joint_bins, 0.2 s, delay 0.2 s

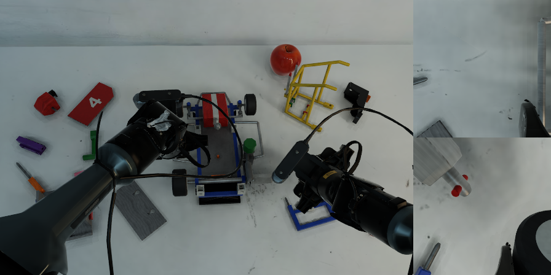R joints 21 101 -53 -54 19 16, 403 -198 61, 60 -5 -80, 62 -60 51, 58. L joints -30 118 -95 16 52 -43, 444 92 91, 38 2 -92, 5 -100 0, 22. Camera 97 23 684, 53 0 -85, -1 -100 0

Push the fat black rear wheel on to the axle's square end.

143 131 124 123 149 118 42 128 128 128 128 128 128 56
